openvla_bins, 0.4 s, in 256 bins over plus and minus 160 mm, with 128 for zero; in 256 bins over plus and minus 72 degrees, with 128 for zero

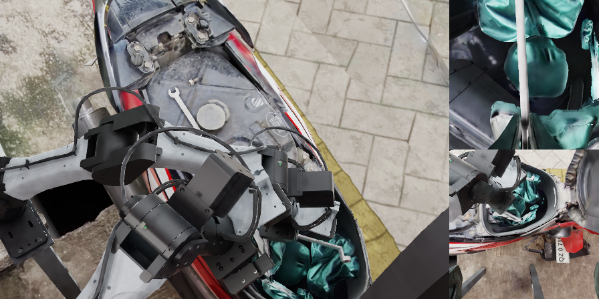R 26 121 968, 42 16 89, 52 76 -38, 98. L 119 156 1342, 18 49 85, -22 87 -45, 8. Camera 1444, 0 -44 -90

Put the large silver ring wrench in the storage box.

128 128 128 128 128 128 255 128 132 137 128 127 129 0
